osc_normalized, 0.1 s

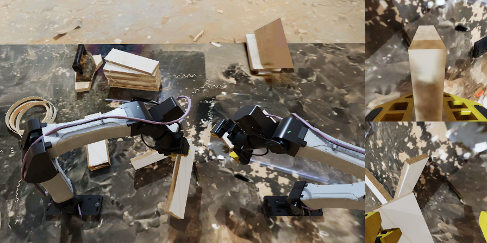R 166 -140 187, 28 50 -82, -50 -65 -57, 94. L 138 0 171, -16 -50 -85, -12 -84 52, 16. Camera -155 -11 859, 52 1 -85, 1 -100 -1

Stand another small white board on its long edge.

[0.062, -0.052, -0.044, -0.045, 0.032, -0.044, -1.00, -0.021, 0.061, -0.041, 0.057, 0.000, 0.056, 1.00]
